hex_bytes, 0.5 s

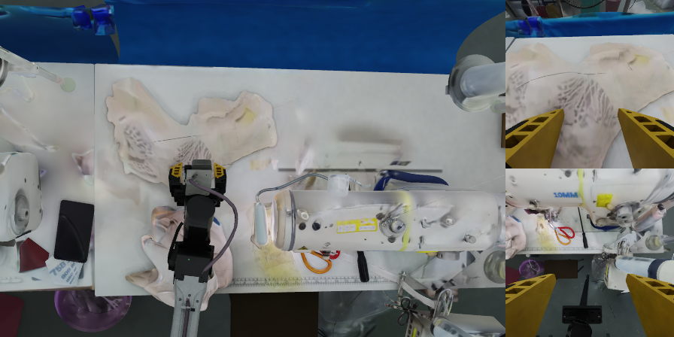R 422 803 -407, 1 88 48, 100 0 -1, 94. L -14 1064 -42, 1 62 79, 100 0 -1, 71. Camera 1107, 11 99 -4, 99 -11 0

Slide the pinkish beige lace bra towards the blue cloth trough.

8008008008008008000008008008007FE7FE80640A
